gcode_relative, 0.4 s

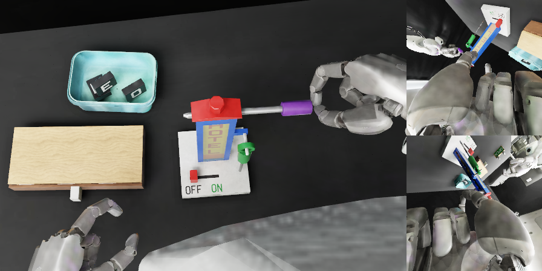R 411 -148 244, 8 60 -79, -99 13 -1, 0, tips -37 -92 189, -38 -95 189, -24 -79 96, -4 -83 91, 16 -88 80. L 290 158 182, 41 -75 -52, 90 43 8, 34, tips -46 73 198, -45 115 197, -25 76 99, -5 79 94, 14 82 84. Camera 191 54 871, 31 -5 -95, -17 -99 0

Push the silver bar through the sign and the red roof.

T1 G91 G1 X1.6 Y14.4 Z0.0
T2 G91 G1 X-4.6 Y14.1 Z-12.2 A1.0 B1.4 C4.8 S36.4
